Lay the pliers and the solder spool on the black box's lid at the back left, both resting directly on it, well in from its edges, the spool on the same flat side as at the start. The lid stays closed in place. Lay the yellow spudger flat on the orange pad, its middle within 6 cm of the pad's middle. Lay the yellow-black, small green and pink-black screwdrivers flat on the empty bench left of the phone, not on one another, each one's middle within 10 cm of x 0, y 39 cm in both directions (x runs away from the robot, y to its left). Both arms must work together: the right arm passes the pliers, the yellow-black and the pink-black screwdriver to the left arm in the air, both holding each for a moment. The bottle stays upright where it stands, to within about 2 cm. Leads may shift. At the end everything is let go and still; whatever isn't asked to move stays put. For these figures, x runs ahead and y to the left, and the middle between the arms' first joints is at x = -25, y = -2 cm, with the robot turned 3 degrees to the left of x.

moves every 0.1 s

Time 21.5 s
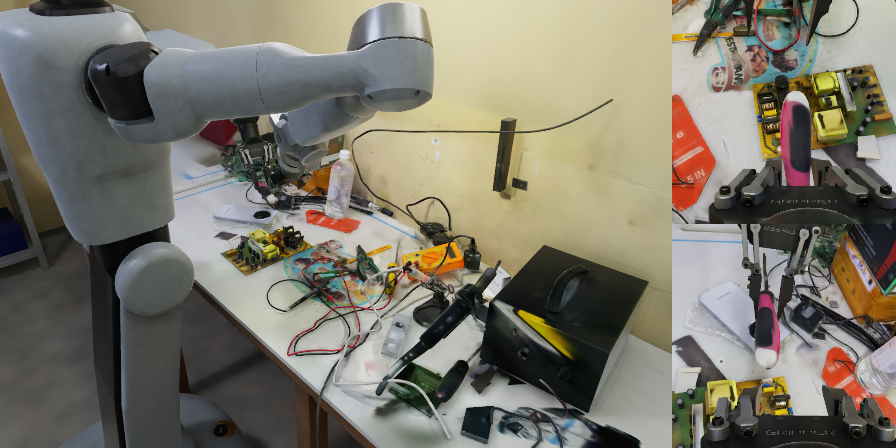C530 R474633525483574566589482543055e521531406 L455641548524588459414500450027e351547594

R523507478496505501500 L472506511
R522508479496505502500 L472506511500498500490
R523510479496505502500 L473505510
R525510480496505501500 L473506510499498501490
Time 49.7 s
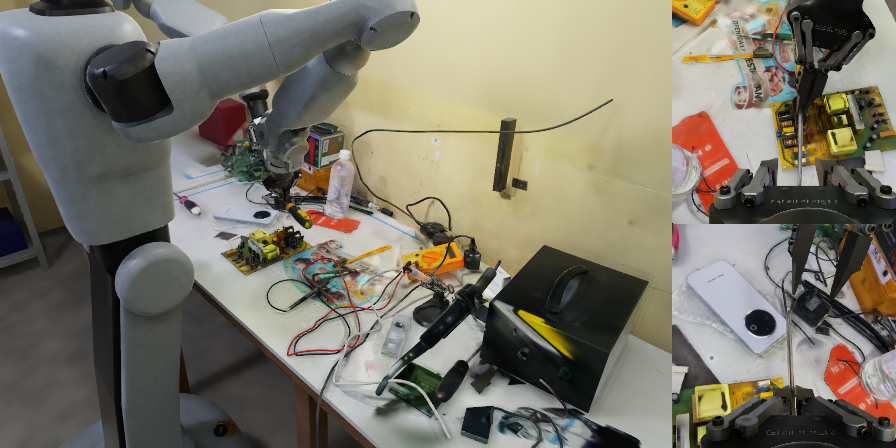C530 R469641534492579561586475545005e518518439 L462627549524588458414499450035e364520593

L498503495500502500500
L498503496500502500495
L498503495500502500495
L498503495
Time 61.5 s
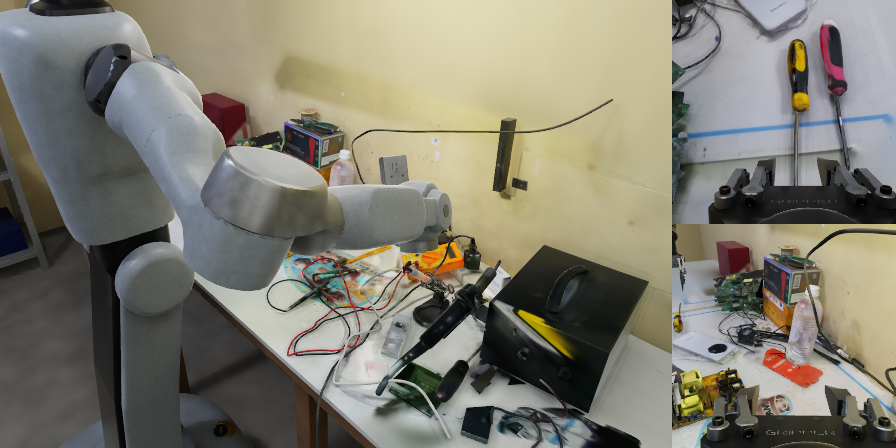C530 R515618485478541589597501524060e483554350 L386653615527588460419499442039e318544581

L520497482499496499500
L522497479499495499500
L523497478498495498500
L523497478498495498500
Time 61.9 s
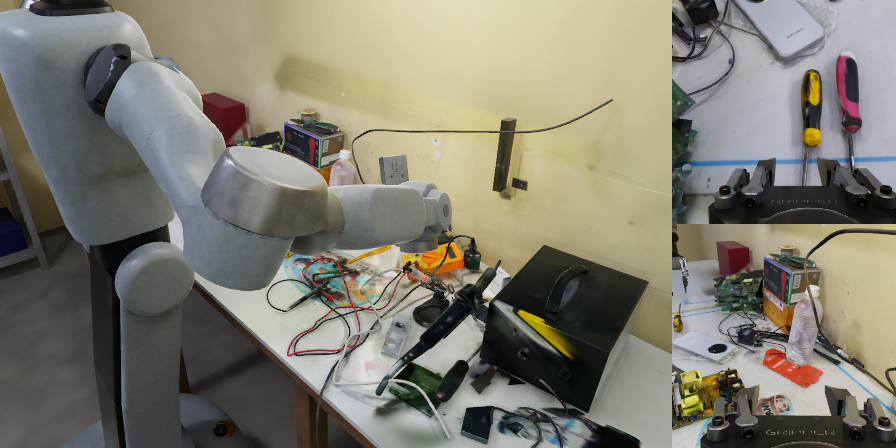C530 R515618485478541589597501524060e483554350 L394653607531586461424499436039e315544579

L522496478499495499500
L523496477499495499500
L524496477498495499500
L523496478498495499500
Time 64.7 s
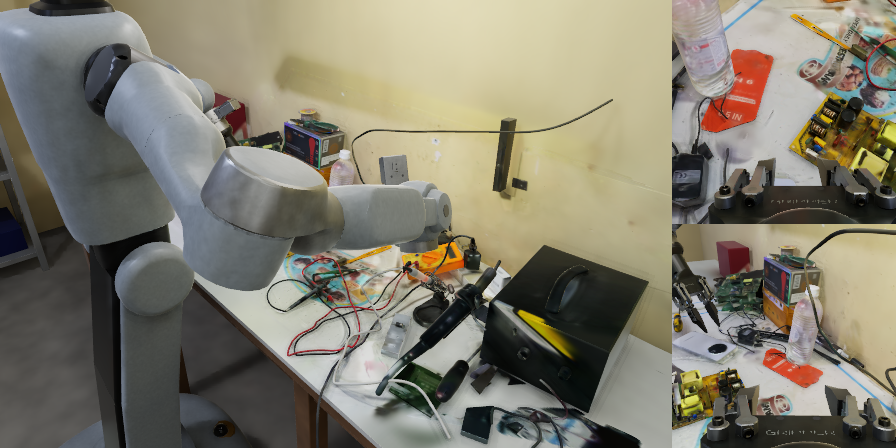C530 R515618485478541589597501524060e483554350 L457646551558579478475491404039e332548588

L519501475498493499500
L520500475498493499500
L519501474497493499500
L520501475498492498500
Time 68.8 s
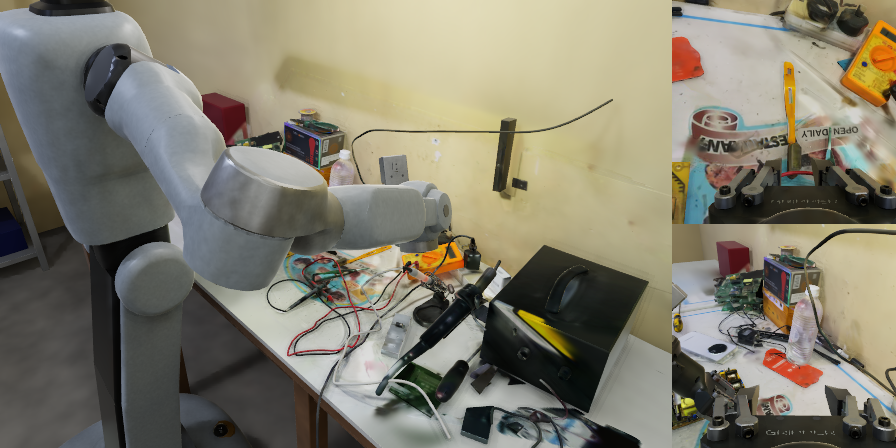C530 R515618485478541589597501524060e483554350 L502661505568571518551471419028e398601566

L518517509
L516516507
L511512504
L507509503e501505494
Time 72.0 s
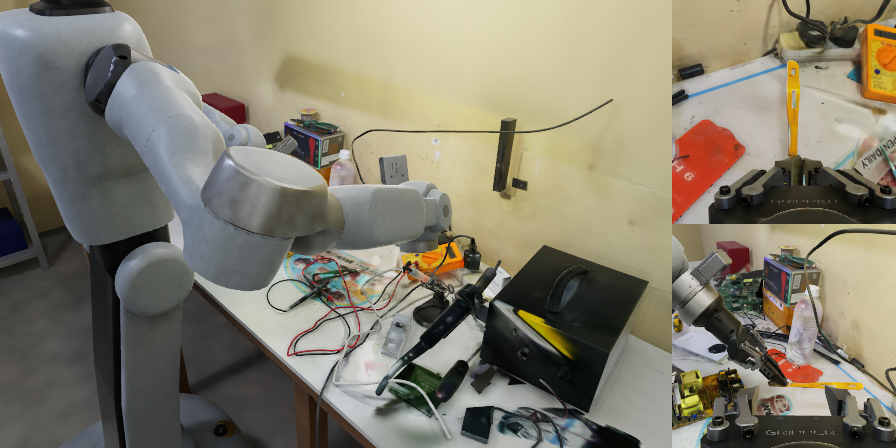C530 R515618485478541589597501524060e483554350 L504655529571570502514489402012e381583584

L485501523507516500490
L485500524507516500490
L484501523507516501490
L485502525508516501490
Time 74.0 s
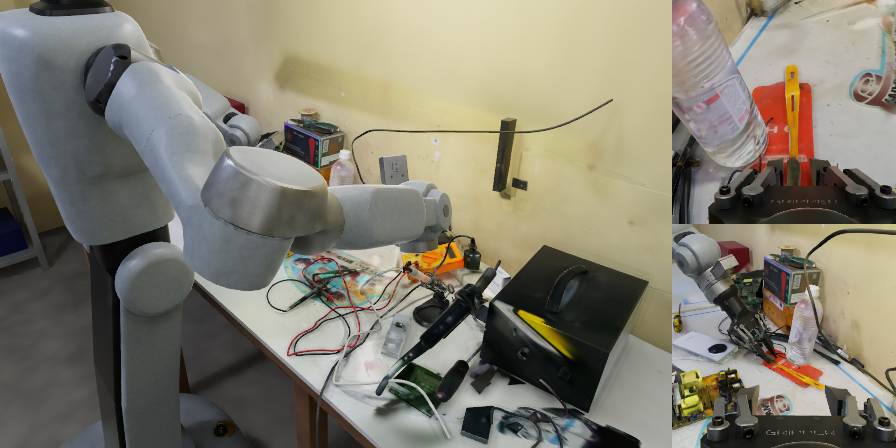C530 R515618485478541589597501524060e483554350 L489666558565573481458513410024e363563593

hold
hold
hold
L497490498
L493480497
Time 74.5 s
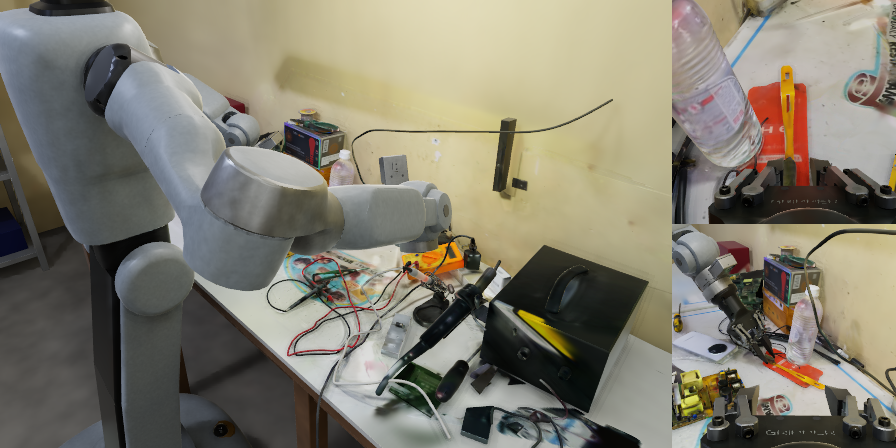C530 R515618485478541589597501524060e483554350 L488664557565574480458513410025e362563593

L491468492499498500500
L490462486499497500500e479493500
L495471476499495501500e490501499
L498485471499492502500
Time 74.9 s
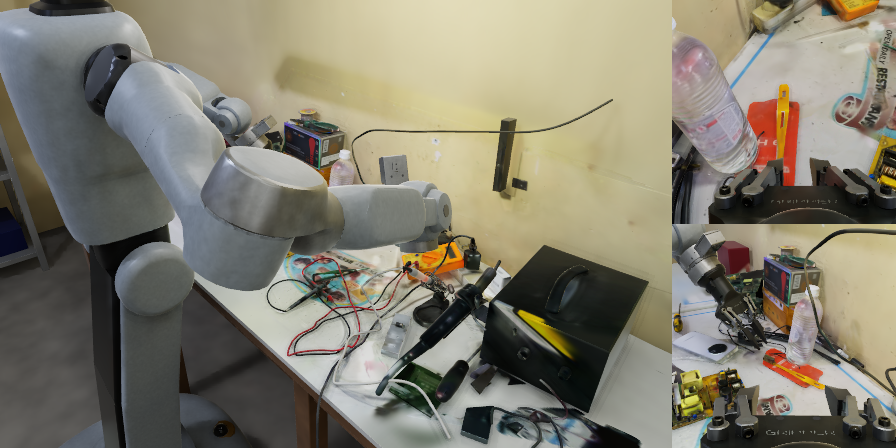C530 R515618485478541589597501524060e483554350 L485653552565575485465511407025e357561593

L499494465498492503500
L501496466498492503500
L502496468498492503500
L502497468498492503500e527505499
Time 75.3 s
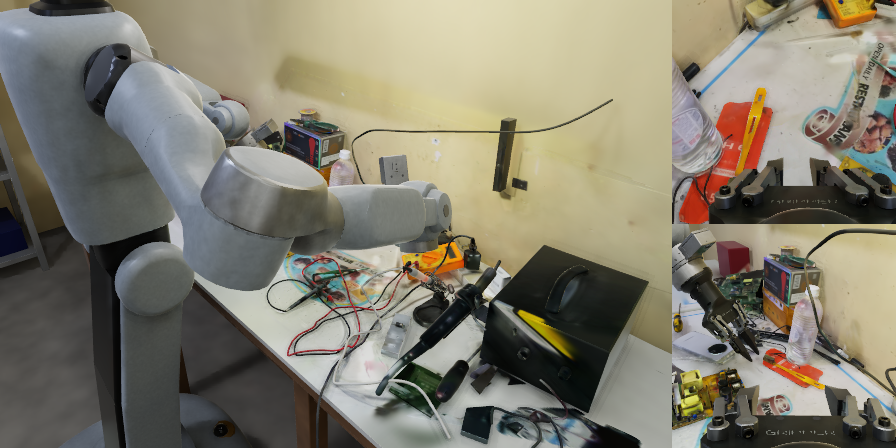C530 R515618485478541589597501524060e483554350 L485653539562578491478507403025e364567592

L502497469499492503505e531503499
L502497470499492503505
L501497469498492503505
L502497469498491502500
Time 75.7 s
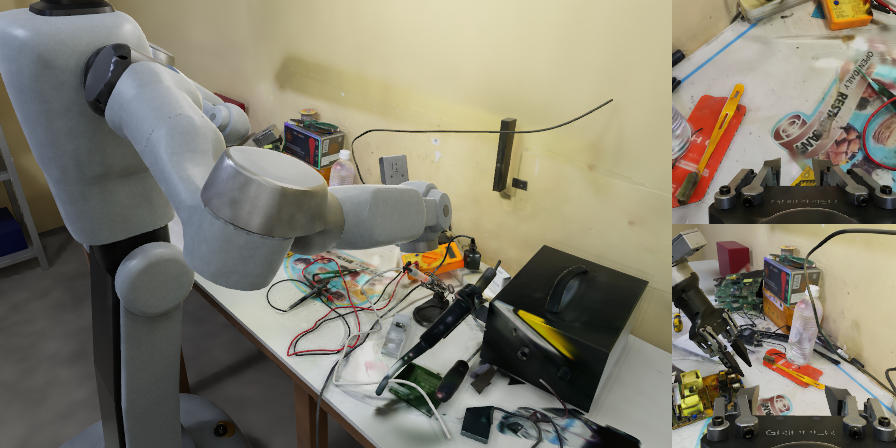C530 R515618485478541589597501524060e483554350 L485652527559581498490504401030e377570590

L503497470499491502500e539505491
L502498469498492503500e542502490
L502497472499492503500
L501498472499491503500
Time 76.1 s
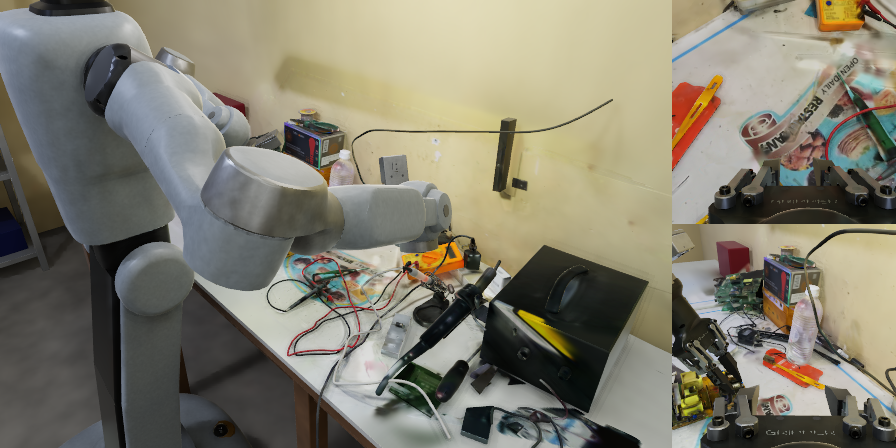C530 R515618485478541589597501524060e483554350 L485652515554584504504502400031e393574585

L503498471499491503500
L503498472498490503500
L503499472498490503505e537507477
L503499472498491504505e538501477
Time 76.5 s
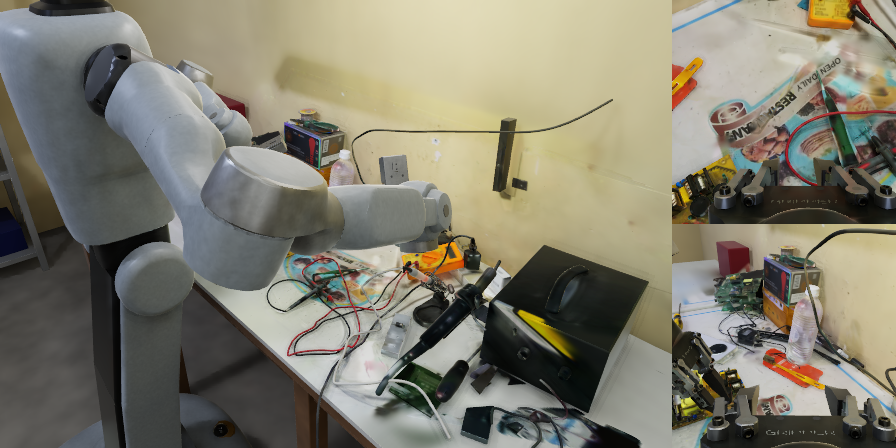C530 R515618485478541589597501524060e483554350 L486651502549587508517500402033e407580576

L503498476499492503500
L503499480500492502500
L502500484500494502500e526490485
L502499487499495502500e525481490
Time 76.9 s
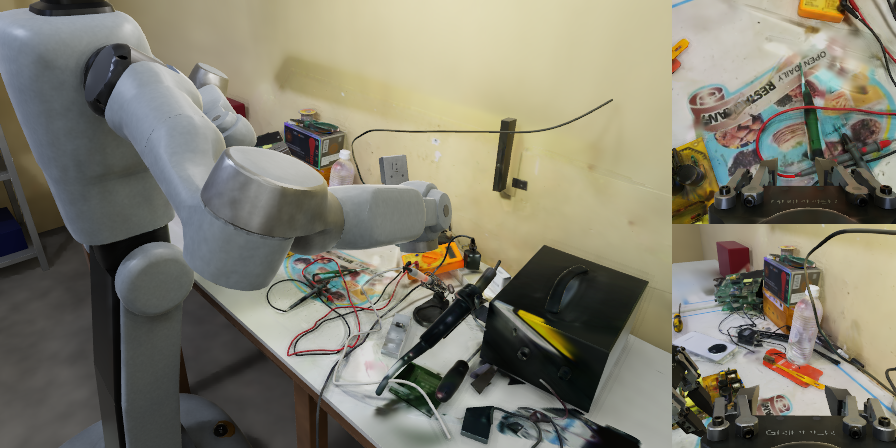C530 R515618485478541589597501524060e483554350 L486651493544589512527499404035e418579568

L504498493500496501500
L502500494
L501500495500497501500e515482495
L500500495500497501500e518476495
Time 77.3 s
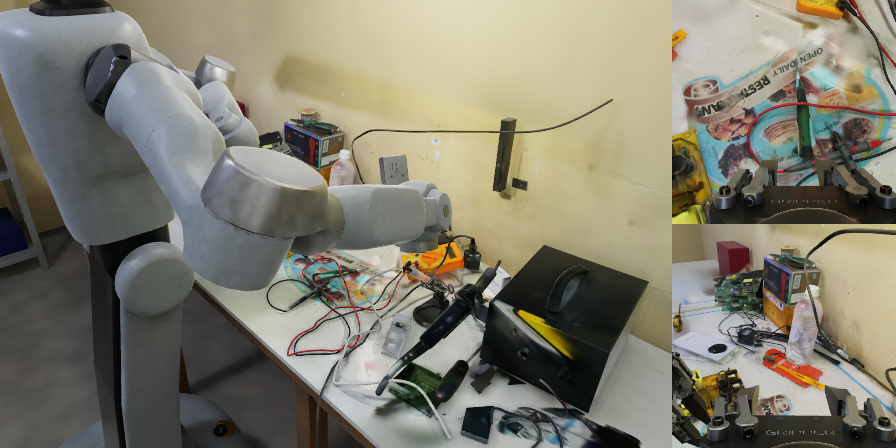C530 R515618485478541589597501524060e483554350 L486651490542590513531499405035e425574565

L504498497501498499500
hold
L501500498500499500500e511481497
L501500497500498501500e514476495
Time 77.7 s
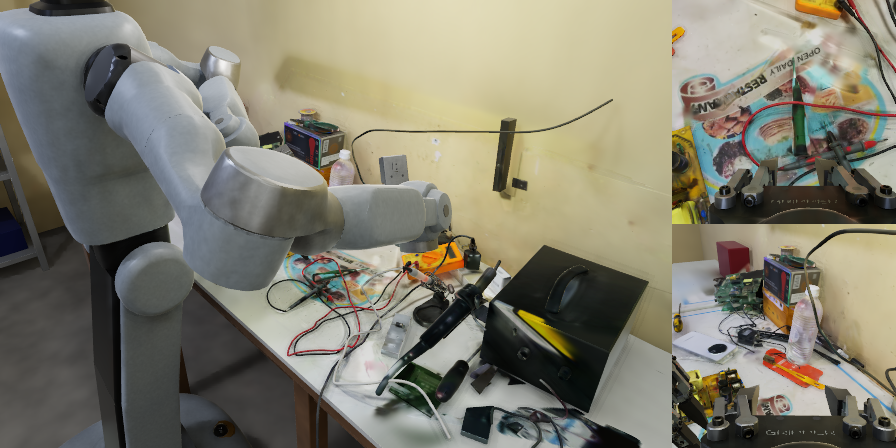C530 R515618485478541589597501524060e483554350 L486651488542590514533499406035e429568564

L503498498
L502500498500498500500
Le506490497
Le505489499
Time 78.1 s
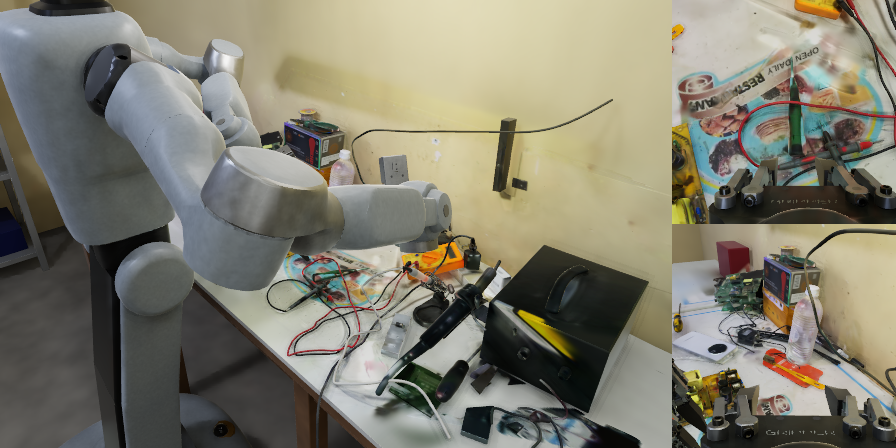C530 R515618485478541589597501524060e483554350 L486651487541590514534499406035e432564562

L502499502
hold
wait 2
L505506501
L509512502
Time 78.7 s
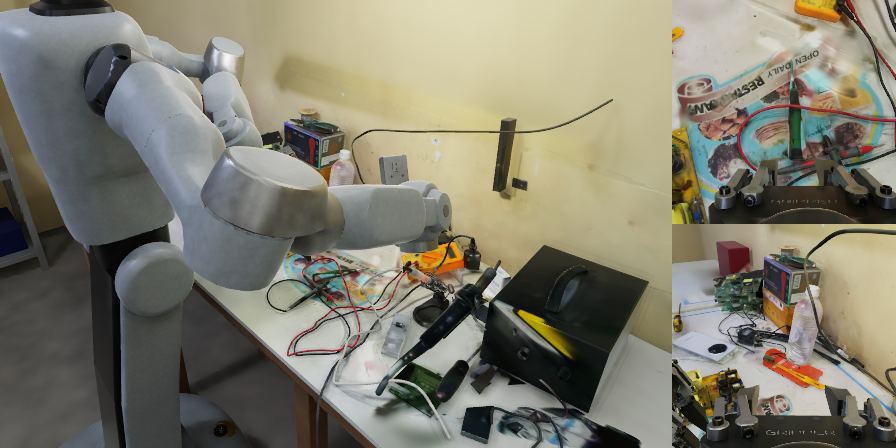C530 R515618485478541589597501524060e483554350 L488652488542590514535499406035e432564562

L512518504500499500500
L514521504e504502494
L514523504e504504493
L514522506501498500500
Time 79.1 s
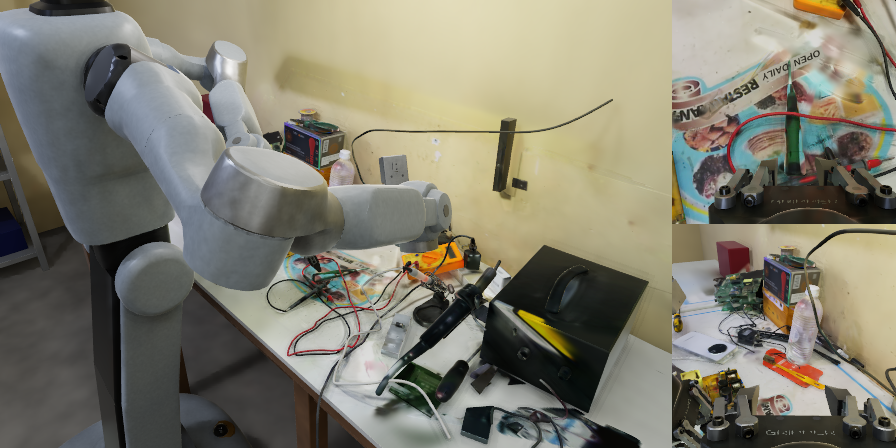C530 R515618485478541589597501524060e483554350 L493661489542590515536499407035e433565560

L511521505
L509518504
L506513504
L503509503
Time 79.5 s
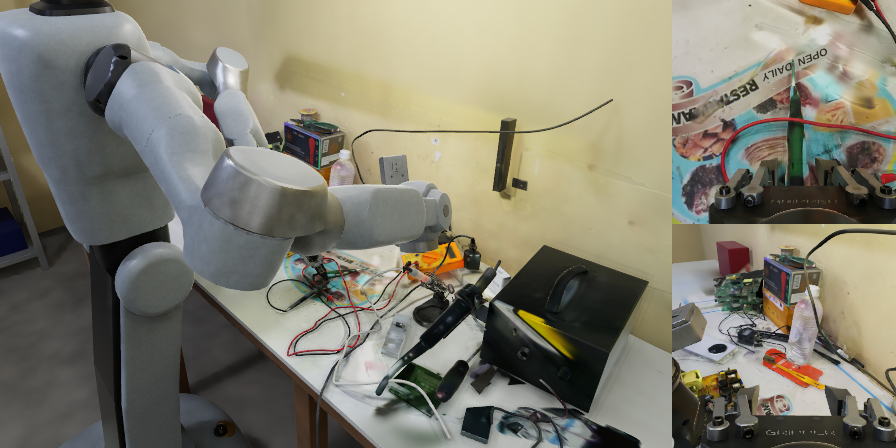C530 R515618485478541589597501524060e483554350 L497667490541590515537499407035e433569558

L501505501e496509500
L500502500e497508501
L500500501500500501464
L501499502500500500464
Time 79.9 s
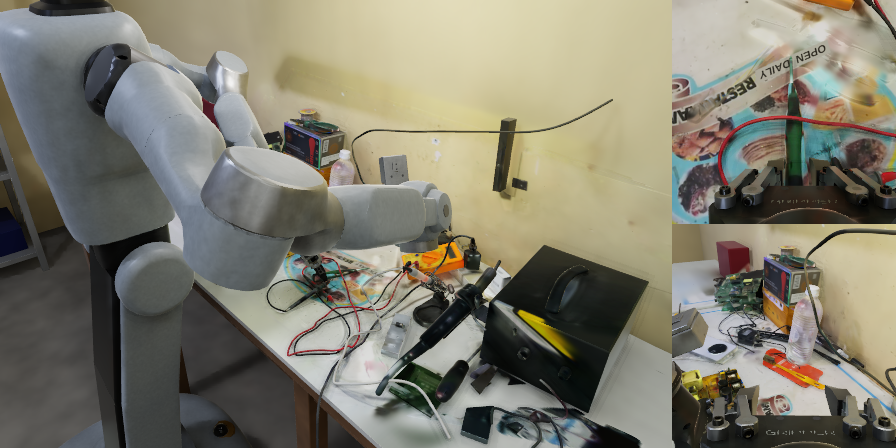C530 R515618485478541589597501524060e483554350 L497668490541590515536499407022e433570558

L501499502500500500476
L500500501500500500481
L500500499500500500481
L500500500500500500481
L497493499498500505490
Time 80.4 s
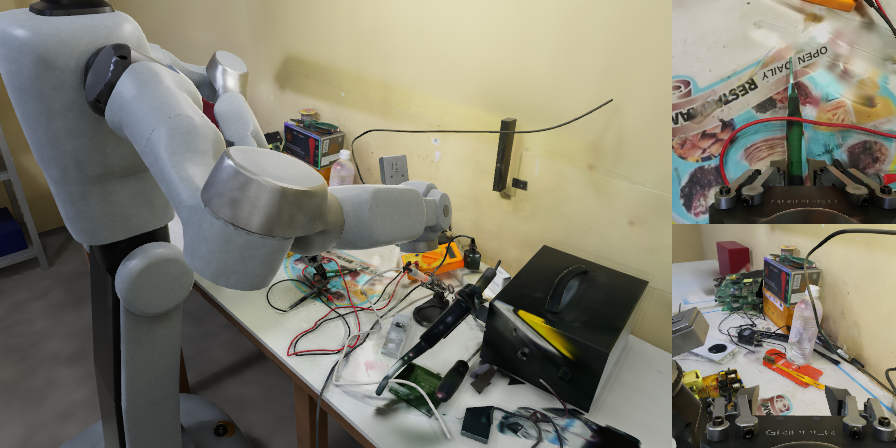C530 R515618485478541589597501524060e483554350 L496668490539591515536499407020e432570559

L493487498496501511490
L487485501497504509490
L479489504498507506490
L470493502498509506490
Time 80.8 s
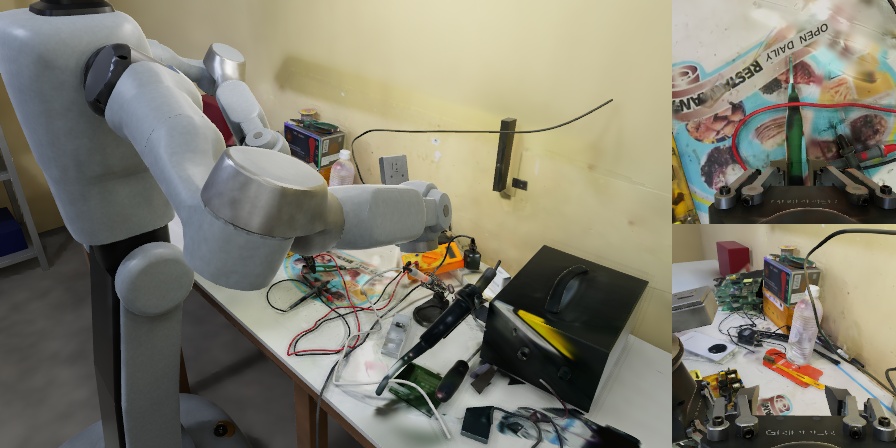C530 R515618485478541589597501524060e483554350 L489663491528595509530500404020e430566563

L472493500498509505490
L471493501499510505490
L471494503499510505490
L471494506499511504490
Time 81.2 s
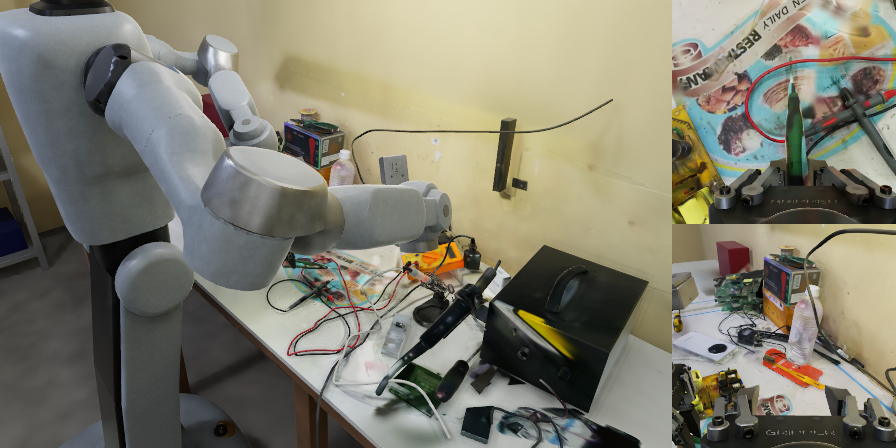C530 R515618485478541589597501524060e483554350 L478660492523597503516499401020e425563569

L471494508500511504490
L471493509500511504490
L472492509499512504490
L475486512499512498490
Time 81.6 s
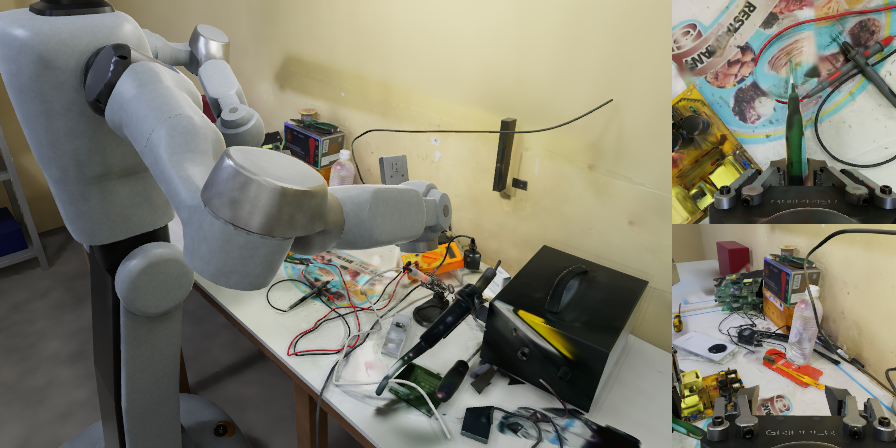C530 R515618485478541589597501524060e483554350 L467657496519598499500499400020e418557577

L477479513499511492490
L477476512499511488490
L479475510499511486490e457482526
L484486504499507493490e475487515
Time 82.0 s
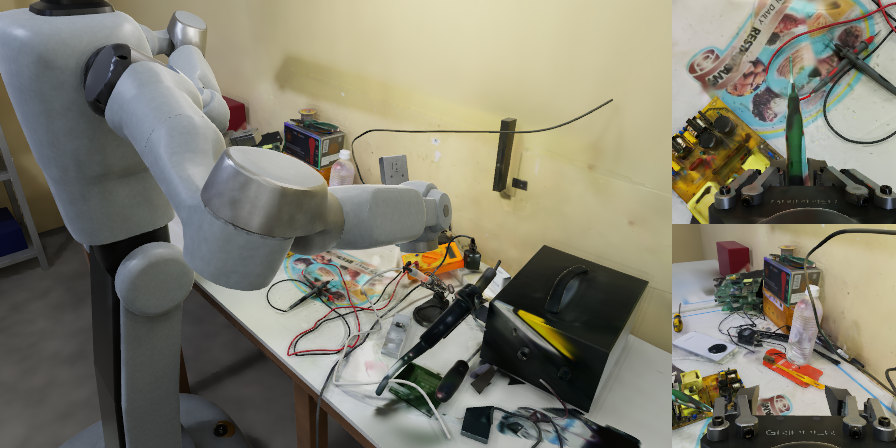C530 R515618485478541589597501524060e483554350 L461648502535594495486500401020e404552586

L491496499
L498500499
hold
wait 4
L496500508498499498490
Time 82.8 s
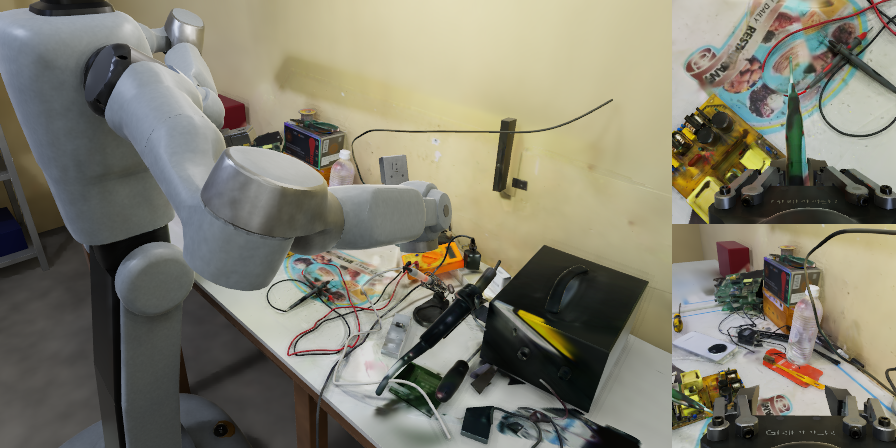C530 R515618485478541589597501524060e483554350 L460647502536593494485499401020e400550588

L493500516496499496490
L487500522495499495490
L485500523495499494490
L484501524495499494490
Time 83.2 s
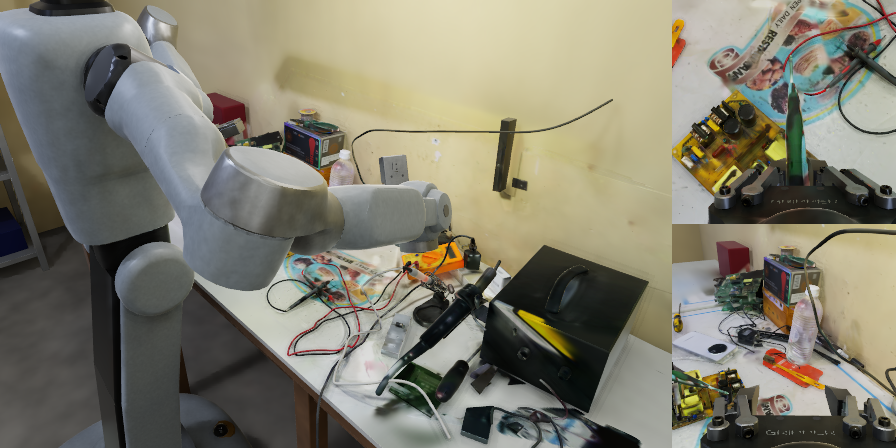C530 R515618485478541589597501524060e483554350 L456647511545589488486494401020e379549594

L485501524494499494490
L485501525494499495490
L485501525495499495490
L485500525496500495490
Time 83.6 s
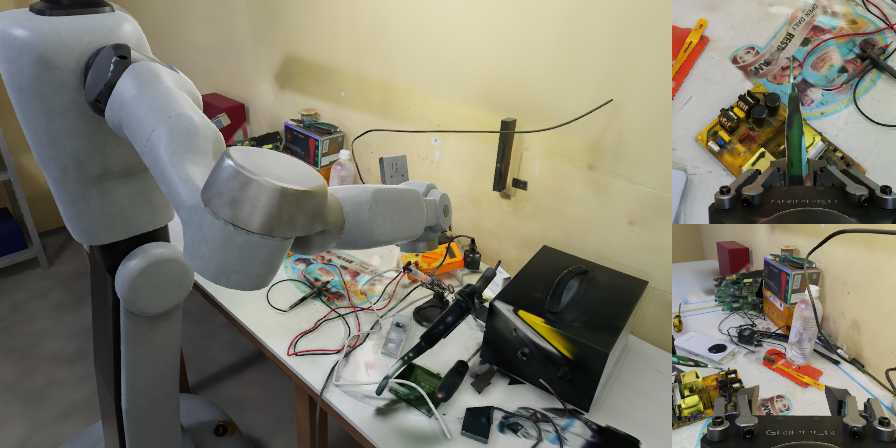C530 R515618485478541589597501524060e483554350 L450647521552583481485488402020e352547594

L484501525496500495490
L484501525497501496490
L483502525497501497490
L483501525498502497490
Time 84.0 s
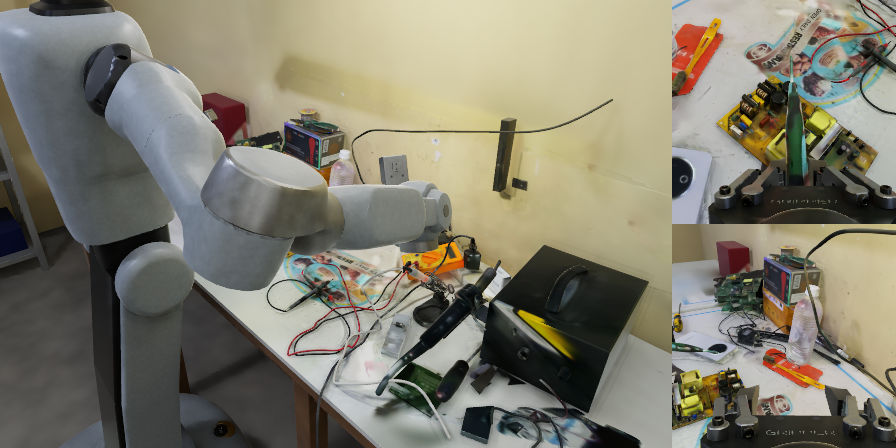C530 R515618485478541589597501524060e483554350 L443646530557579476481484403020e329545587

L481502525499502498490
L480502524500503499490
L480502524501503499490
L480502523501503499490
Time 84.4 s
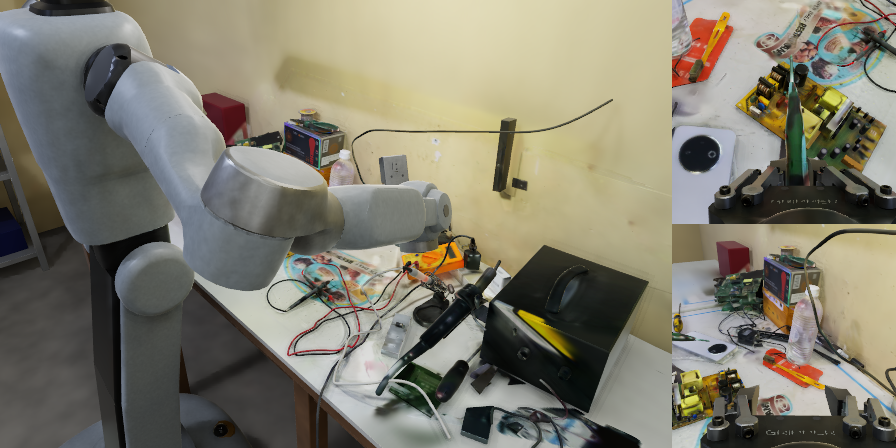C530 R515618485478541589597501524060e483554350 L435647538557577472475484405020e314544578

L479502522501504500490
L480501522502505500490
L480501523502505500490
L479501522503505501490
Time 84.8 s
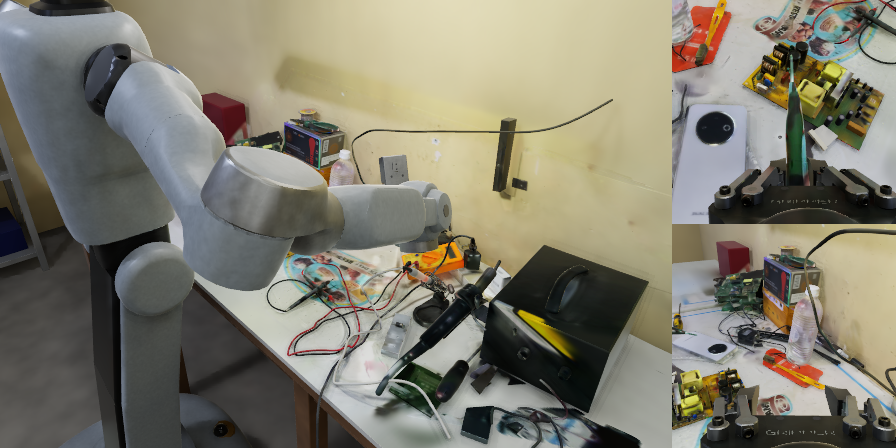C530 R515618485478541589597501524060e483554350 L426647546554578469467486407020e305543570

L478501522503505501490e488493488
L477501519503506501490e490491489
L476502520504507501490
L477502519504506501490
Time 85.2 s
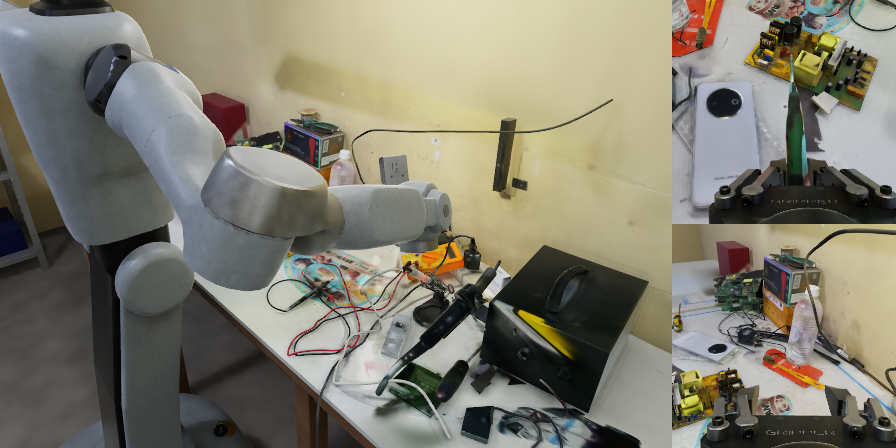C530 R515618485478541589597501524060e483554350 L416648553550580467458490410020e300541565

L477502519504506502490
L477501519504507502490
L477501519504506501490
L476502519503506502490
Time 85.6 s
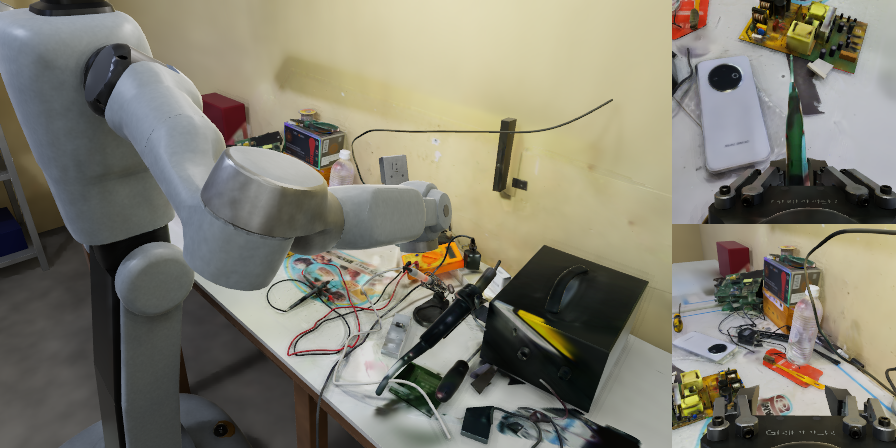C530 R515618485478541589597501524060e483554350 L406648559544583467449493414020e297540561

L475502519503507502490e497492495
L477501520504507501490e497491495
L475502519504506502490
L476501519504506502490
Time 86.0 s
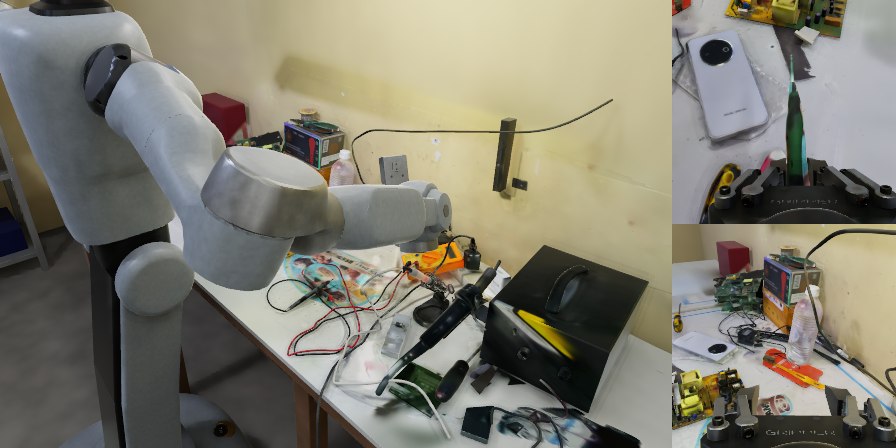C530 R515618485478541589597501524060e483554350 L396649566539586466440496420020e295537559

L476501519504506502490
L476503519504506502490
L476504518503506501490
L476507518503506501490
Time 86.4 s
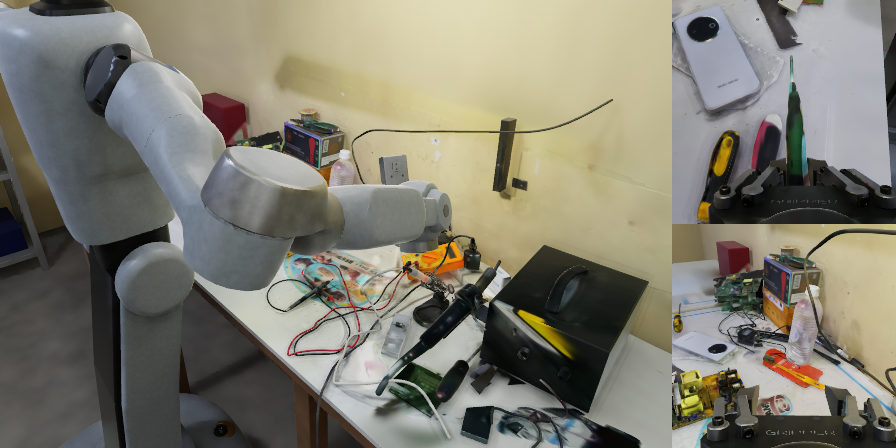C530 R515618485478541589597501524060e483554350 L386650572534588467433498426020e294536557

L476510518503505502490e502492502
L478514516502504502490e504492505
L480518515502503501490
L484522512
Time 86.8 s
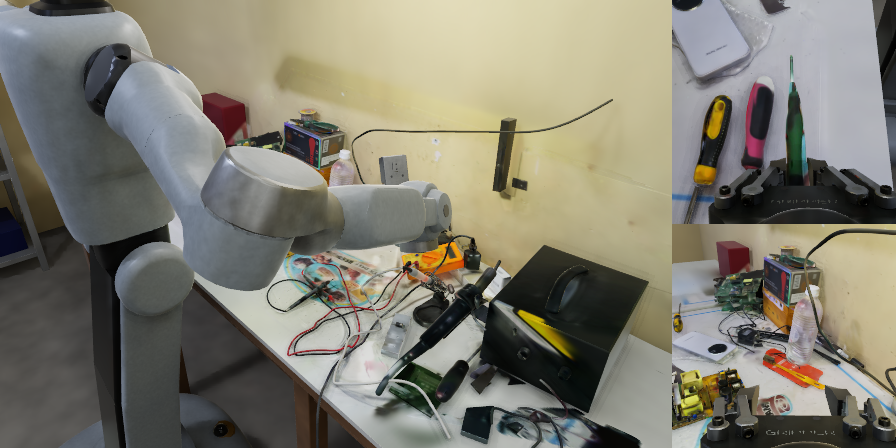C530 R515618485478541589597501524060e483554350 L378656578531590468429499430020e295535559

L486526509501501501490
L489525507
L490522506
L492516505
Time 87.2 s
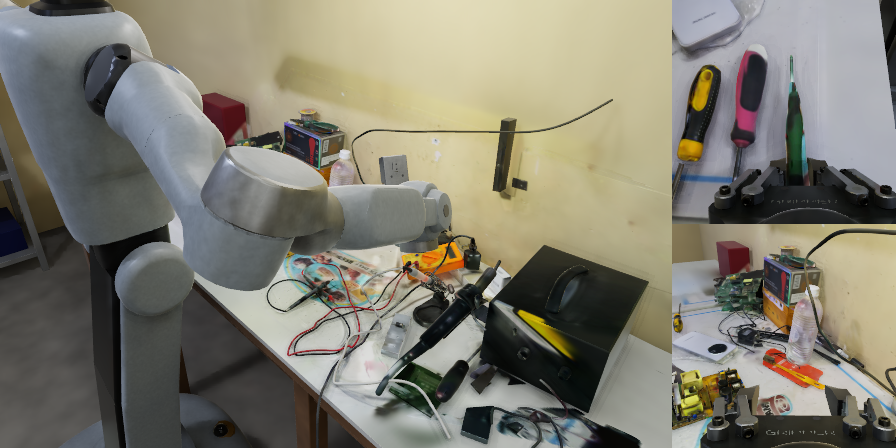C530 R515618485478541589597501524060e483554350 L374665581530590468428500430020e298535562

L494511503
L497506502
L499502500
L500501500500500500518
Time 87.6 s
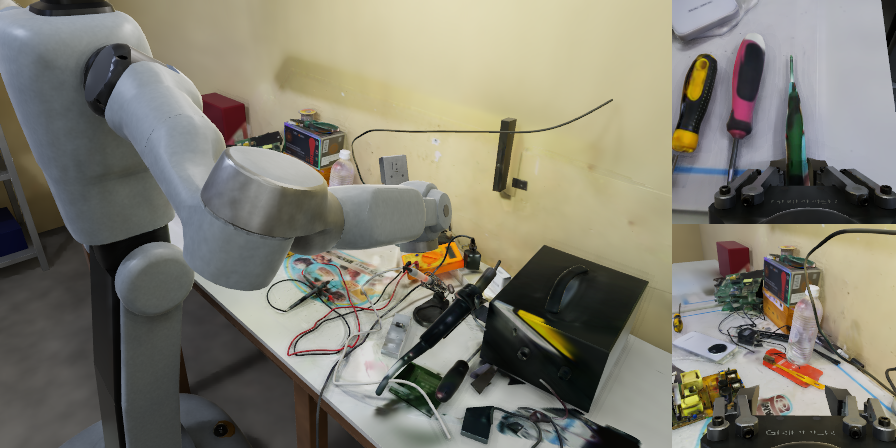C530 R515618485478541589597501524060e483554350 L373667581530590469428499430020e299536563

L500501500500500500518
L500500500500500500516
L500500500500500500505
hold
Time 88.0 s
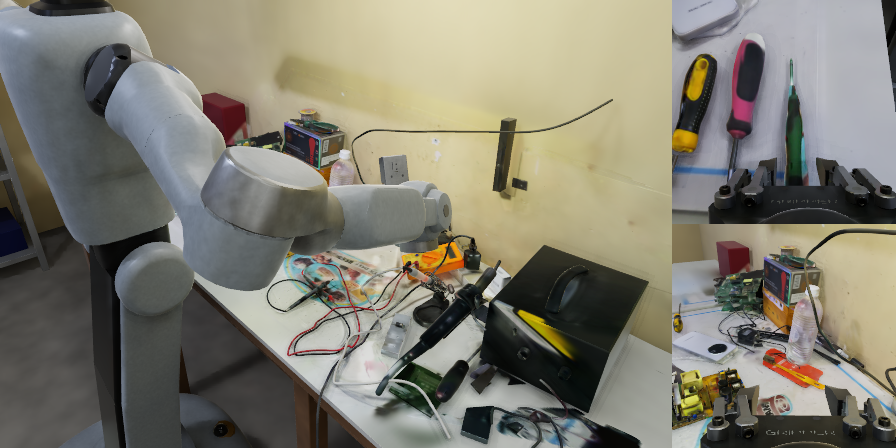C530 R515618485478541589597501524060e483554350 L373667581530590469428499430037e299535563

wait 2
L500494500
L500488500
L501477501e494490490
L502468501e492488487
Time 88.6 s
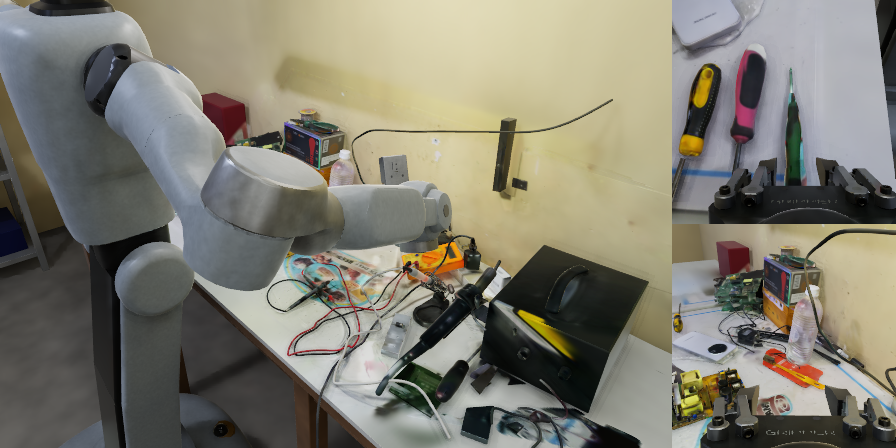C530 R515618485478541589597501524060e483554350 L373661581530590468428499430037e297534560

L500469501
L500474500
L501485500
L501495500
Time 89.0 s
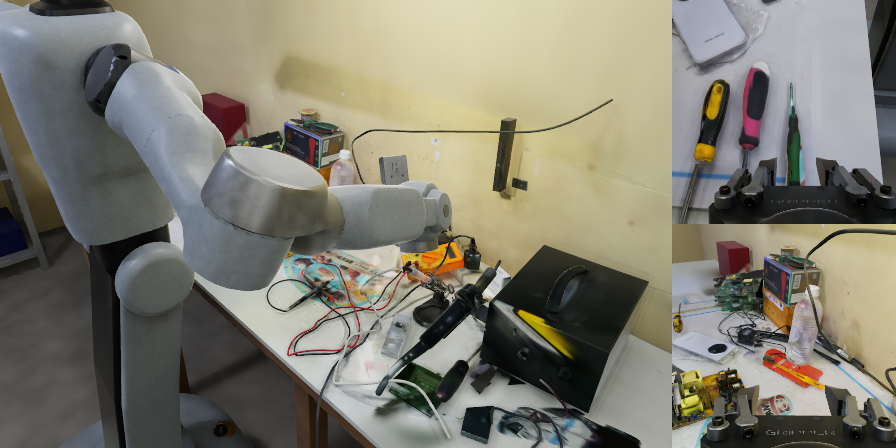C530 R515618485478541589597501524060e483554350 L373652581530590468428499430037e294531556

hold
hold
hold
hold
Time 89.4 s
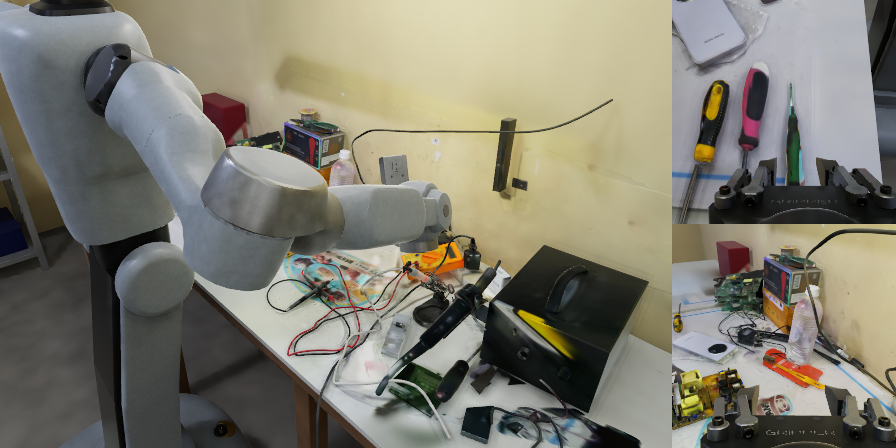C530 R515618485478541589597501524060e483554350 L373652581530590468428499430037e294531556

hold
hold
hold
hold
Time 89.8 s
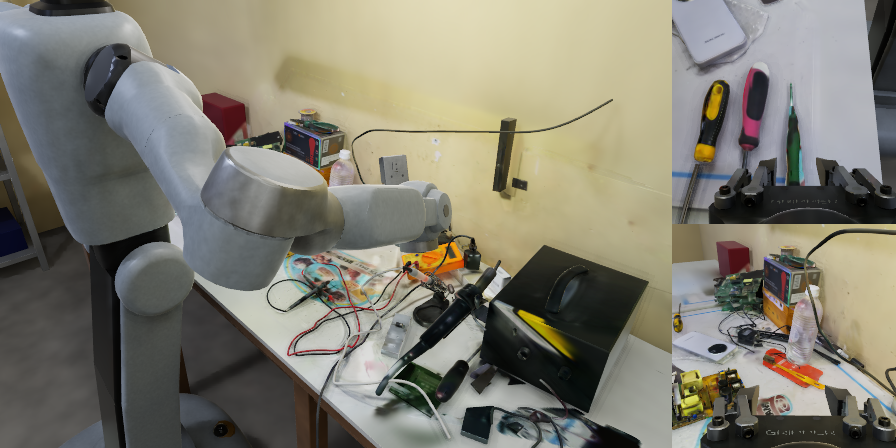C530 R515618485478541589597501524060e483554350 L373652581530590469428500430037e294531556

hold
hold
hold
hold
